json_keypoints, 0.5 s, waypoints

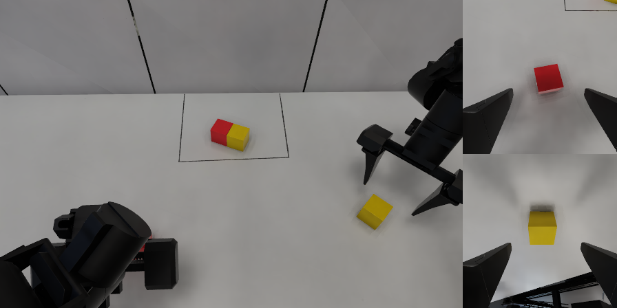R 339 -287 76, -28 28 -92, -71 -71 0, 86. L 246 163 75, 59 1 -80, 2 -100 1, 86. Camera 73 -5 538, 62 0 -79, -2 -100 -1
{"right": {"points": [372.7, -320.6, 185.7, 376.3, -249.9, 75.3, 301.3, -324.7, 75.8]}, "left": {"points": [175.0, 162.0, 171.6, 247.4, 109.7, 75.5, 245.3, 215.7, 74.8]}}

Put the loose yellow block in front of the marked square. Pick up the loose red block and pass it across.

{"right": {"points": [368.1, -313.1, 144.2, 363.4, -251.5, 33.9, 306.7, -307.4, 33.8]}, "left": {"points": [191.2, 159.5, 126.9, 263.2, 117.2, 30.7, 262.3, 202.4, 30.3]}}
